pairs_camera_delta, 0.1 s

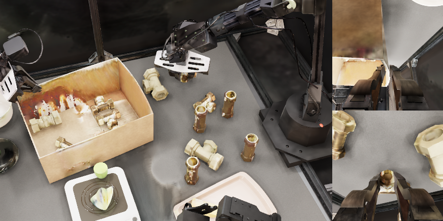R 52 -96 1341, 10 31 94, -98 -15 15, 18. L -342 -63 1213, 60 21 77, -47 -69 55, 6. Camera 1022, 0 -63 -77

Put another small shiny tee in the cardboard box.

R: position x=-6 y=-12 z=-14 rotation rx=+0.4 ry=-1.1 rz=+0.5 grip=-18 | L: position x=-3 y=+5 z=+4 rotation rx=-0.7 ry=-0.4 rz=+1.2 grip=-6
